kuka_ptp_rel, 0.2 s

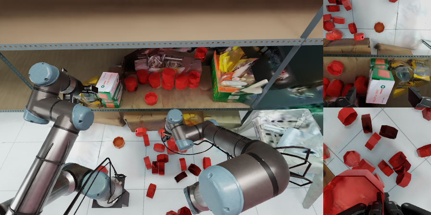R joints 110 -94 140 -142 -87 -27, 301 -40 421, 9 9 -99, -73 68 -1, 5. L joints 72 -126 112 -103 -81 -16, 380 365 780, 48 1 -88, -1 100 1, 87. Camera -160 -20 1424, 57 2 -82, 0 -100 -3

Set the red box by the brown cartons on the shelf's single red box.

R: PTP_REL {A1 0.47, A2 6.14, A3 -9.29, A4 3.19, A5 0.09, A6 -0.73}
R: GRIP(0.4)
